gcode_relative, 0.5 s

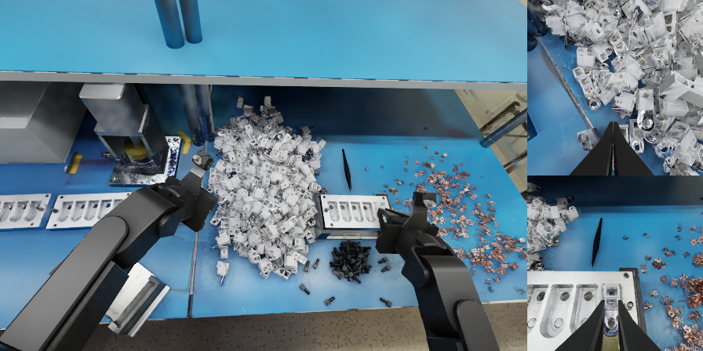R 611 -388 68, 83 -5 -56, -6 -100 0, 12. L 667 1 62, 52 -38 -77, -59 -81 0, 0. Camera 432 -68 553, 50 -10 -86, -7 -99 8

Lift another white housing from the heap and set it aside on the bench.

T1 G91 G1 X-3.2 Y-1.9 Z0.3 A0.0 B0.6 C0.0 S27.3
T2 G91 G1 X0.2 Y0.8 Z-0.4 A0.3 B0.1 C-0.7 S0.0
